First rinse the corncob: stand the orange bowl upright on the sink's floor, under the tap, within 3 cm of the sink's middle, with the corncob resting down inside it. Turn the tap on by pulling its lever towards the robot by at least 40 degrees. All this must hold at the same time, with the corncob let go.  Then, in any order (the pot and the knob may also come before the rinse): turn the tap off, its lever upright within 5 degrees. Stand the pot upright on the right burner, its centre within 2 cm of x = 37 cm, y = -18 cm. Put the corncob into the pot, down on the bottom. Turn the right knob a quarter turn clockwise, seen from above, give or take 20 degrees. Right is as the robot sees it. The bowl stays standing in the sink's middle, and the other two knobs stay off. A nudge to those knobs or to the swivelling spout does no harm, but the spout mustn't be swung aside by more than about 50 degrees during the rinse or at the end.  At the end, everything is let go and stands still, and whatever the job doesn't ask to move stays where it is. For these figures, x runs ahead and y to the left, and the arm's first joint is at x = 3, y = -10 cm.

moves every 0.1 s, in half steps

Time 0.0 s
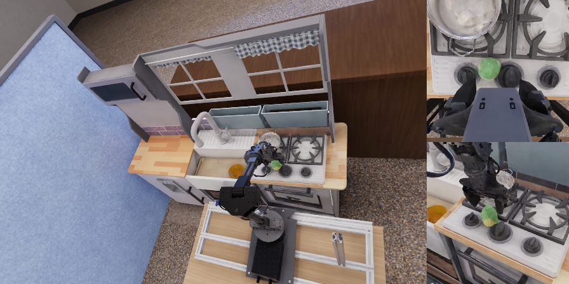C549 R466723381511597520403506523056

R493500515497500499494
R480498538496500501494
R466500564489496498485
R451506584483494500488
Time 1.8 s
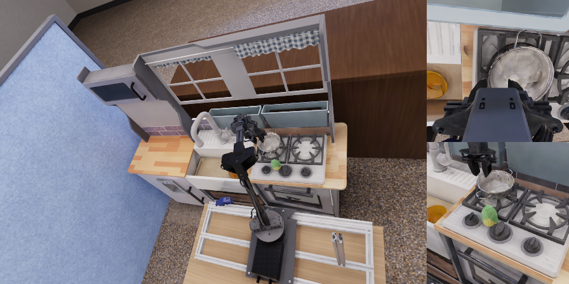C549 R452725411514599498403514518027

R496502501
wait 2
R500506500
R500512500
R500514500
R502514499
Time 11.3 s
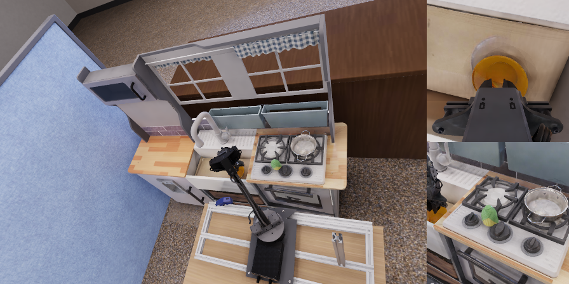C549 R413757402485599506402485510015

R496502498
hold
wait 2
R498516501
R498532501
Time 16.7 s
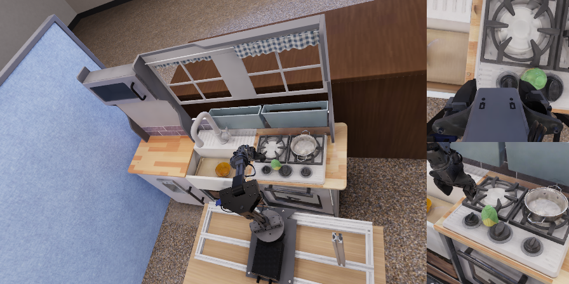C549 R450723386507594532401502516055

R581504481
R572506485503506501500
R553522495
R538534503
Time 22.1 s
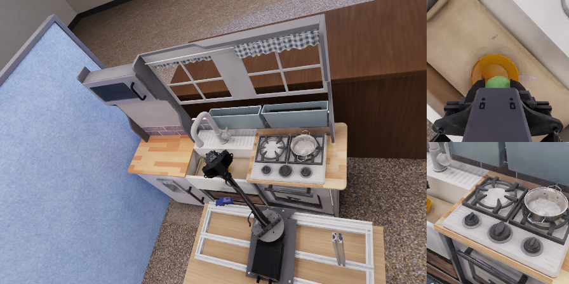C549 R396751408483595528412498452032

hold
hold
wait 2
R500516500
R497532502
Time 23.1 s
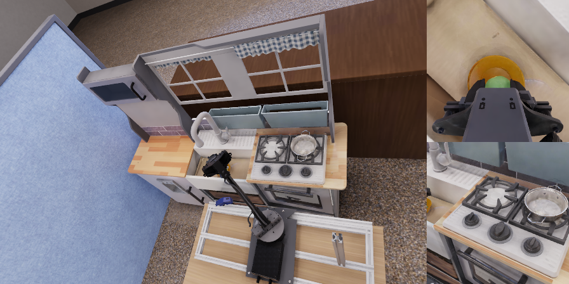C549 R395759408483594528412498452032

R501514497497500499517
R502506499499500498517
R502502499500500500511
hold
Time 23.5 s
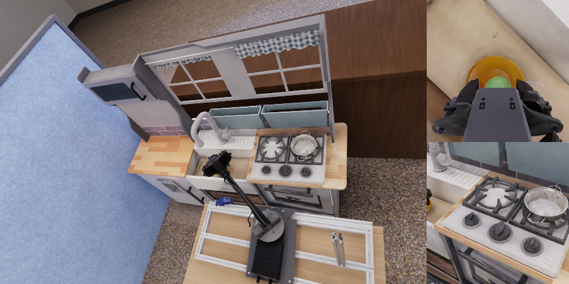C549 R395759409483594529412498452049

hold
R501504497
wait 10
R503480498
R507462495
R521430495503506498500
R534406496508512497500
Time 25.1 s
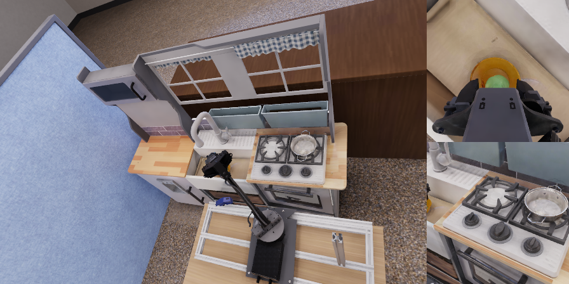C549 R395753409482593531411498454049

R555404499511524495495
R568410504515534494495
R563420515522538493495
R561426529527544494495
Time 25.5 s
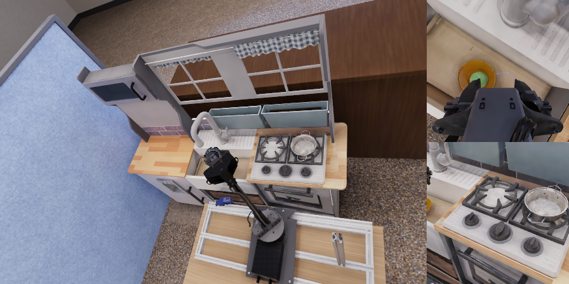C549 R406734409495588547403506477043

R547436540532544497495
R536442548533542499495
R528448556537542501495
R520450561541540503495
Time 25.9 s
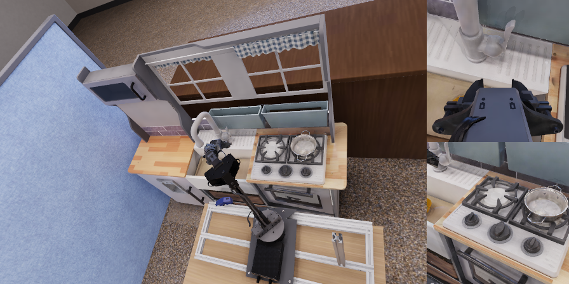C549 R412724417509576564400507506036

R517462564537532504495
R519476567531528506495
R522496560518518502495
R528508558509512499495
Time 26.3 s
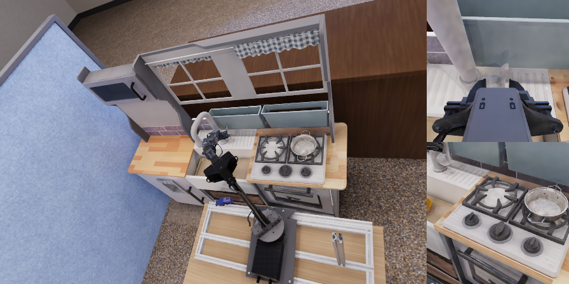C549 R414719430518561577403499524029

R529512546504508499495
R525510534
R519504516499504498495
R513500508500504500495
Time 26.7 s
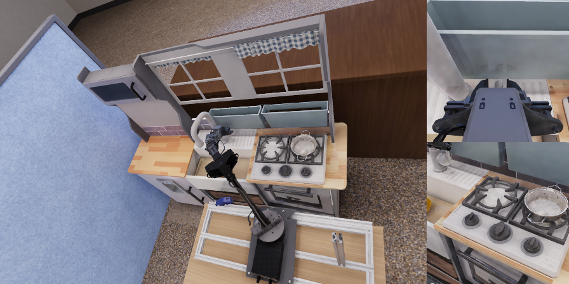C549 R417720435521560577404500527022

R511498505502504499495
R511498505502504499495
R509500503500504500495
R509500503500504500495
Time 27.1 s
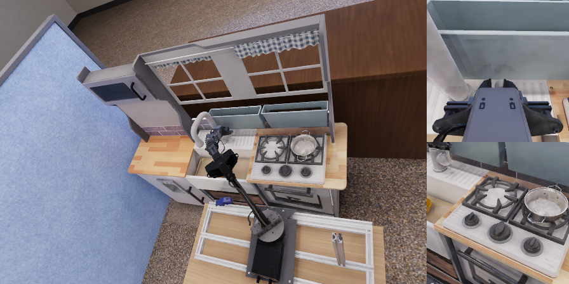C549 R417720435521560577404500527016

R508498502502502499495
R507498503500502500495
R504500502500500500495
R501498502500500500495
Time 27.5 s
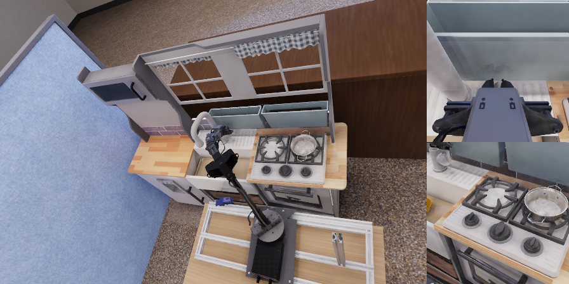C549 R417720435522560577404500527011

R503498501499500498495
R503500501500500500495
R501500502500500500508
hold
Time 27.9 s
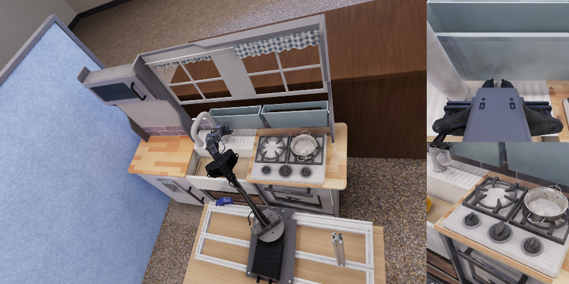C549 R417720435522560577404500527011

hold
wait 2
R498500489506500498500
R495500479512500497500
R488506465515498494500
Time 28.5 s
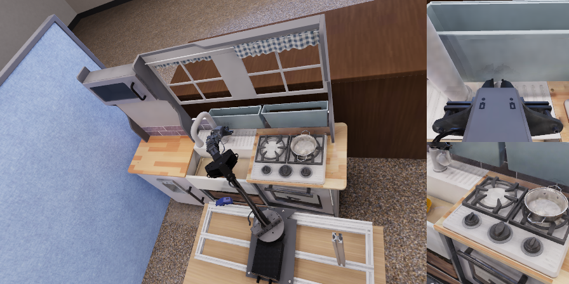C549 R417720435522556580404498527010

R483512454520498494500
R483522446520500491500
R482532449518498490500
R483540458516498491500
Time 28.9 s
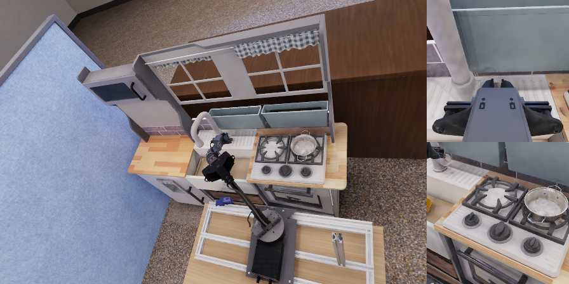C549 R415722427524539589404496527010

R488542465516498491500
R491540472512498492500
R492542474504498495500
R492534481499498496518
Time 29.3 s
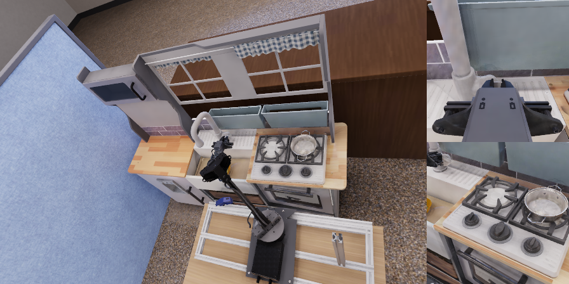C549 R415725425526527593404497528014

R494526485495498496518
R495516489494498499510
R493504493
R493502493
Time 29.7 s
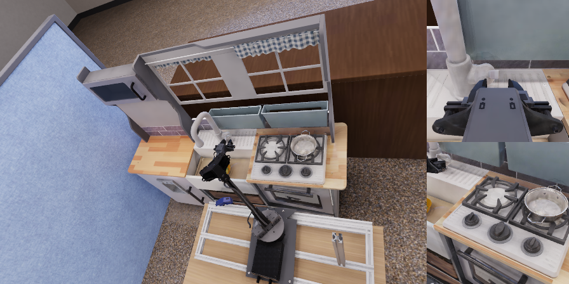C549 R415728424527529592404500528027

R493504493
R489502481
R486500469497498502500
R482500466
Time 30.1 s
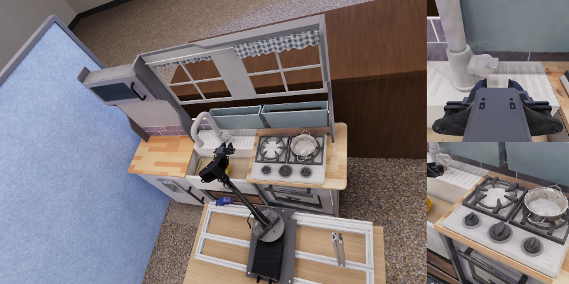C549 R414730420526532591404501527027

R485494471498498504500
R490496482
R493494493
R494496499
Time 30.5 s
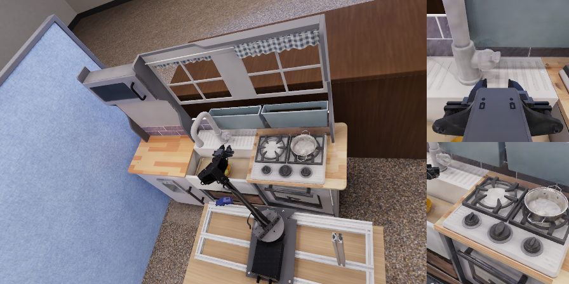C549 R413730417525534591404500527027

R497496499
R497498499
R494496499
hold
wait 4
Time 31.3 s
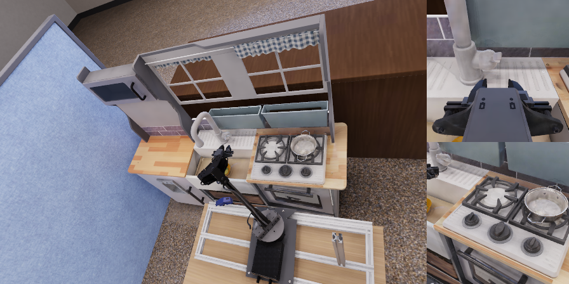C549 R412730417525533591404499527027

R500500500500500500472
R500500500500500500472
R500500500500500500486
hold
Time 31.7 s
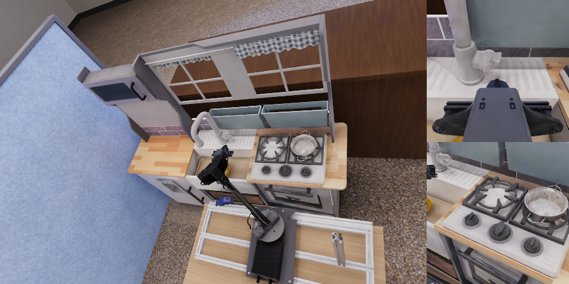C549 R412730417525533591404499527000

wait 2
R504496509497500499500
R507494522494500502500
R513484533489500502500
R514474541485500503500
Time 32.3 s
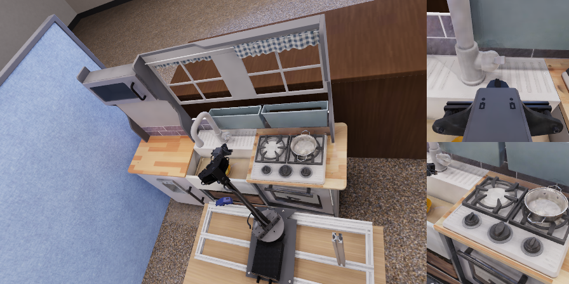C549 R412729418524537590403501525000

R520464544485504506500
R520460540486504507500
R516462538487502506500
R518466536487502506500
